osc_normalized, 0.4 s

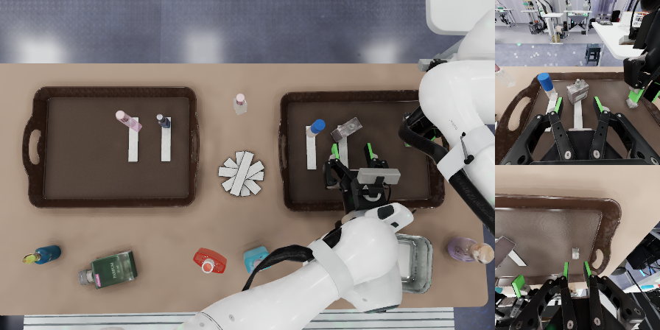R 608 -403 56, -34 0 -94, 2 -100 0, 38. L 584 -241 65, 91 2 -42, 2 -100 0, 71. Camera 465 13 854, 10 -3 -99, 0 -100 3

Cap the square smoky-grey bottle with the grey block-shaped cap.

[0.003, 0.000, -0.167, 0.003, -0.014, -0.019, 0.15, 0.177, 0.001, -0.100, 0.018, 0.001, 0.017, -0.58]
